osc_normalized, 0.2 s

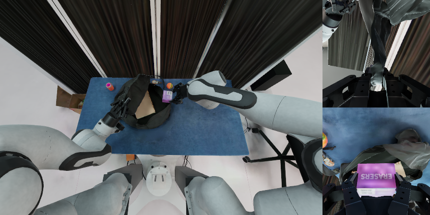R 544 -60 136, 3 66 -75, -100 5 0, 57. L 451 190 256, 79 -57 23, 61 75 -26, 11. Camera 187 1 848, 36 0 -93, 4 -100 1

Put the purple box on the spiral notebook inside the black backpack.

[-0.019, 0.147, -0.038, -0.003, -0.002, 0.074, 0.59, 0.000, 0.000, 0.000, 0.000, 0.000, 0.000, 0.99]
